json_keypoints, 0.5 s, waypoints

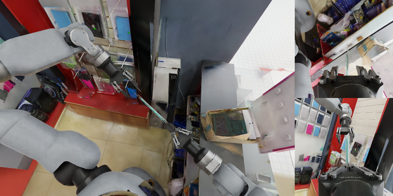R 314 118 277, 9 100 -4, 95 -8 30, 2. L 316 294 309, 14 -74 -66, 95 -8 30, 50. Camera 96 19 858, 38 34 -86, 67 -74 0
{"right": {"points": [303.3, -1.2, 281.1, 303.5, 119.0, 273.4, 324.7, 117.4, 280.0]}, "left": {"points": [298.7, 382.7, 387.5, 349.2, 291.1, 319.2, 282.9, 296.4, 298.6]}}

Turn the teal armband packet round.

{"right": {"points": [300.2, -33.0, 282.5, 301.5, 87.2, 275.3, 320.6, 85.7, 281.2]}, "left": {"points": [298.9, 382.9, 387.1, 349.4, 291.1, 318.9, 283.1, 296.4, 298.3]}}
